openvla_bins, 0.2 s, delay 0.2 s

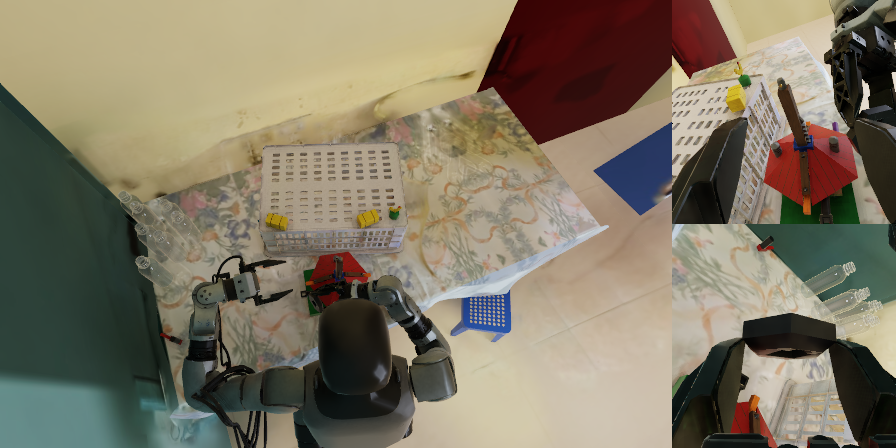R -39 184 941, -91 21 36, -35 -86 -37, 46. L -116 121 888, 94 -19 27, 23 96 -13, 60. Camera 1163, 0 -43 -90

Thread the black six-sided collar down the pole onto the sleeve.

130 122 123 153 133 113 0 128 128 128 128 128 128 189
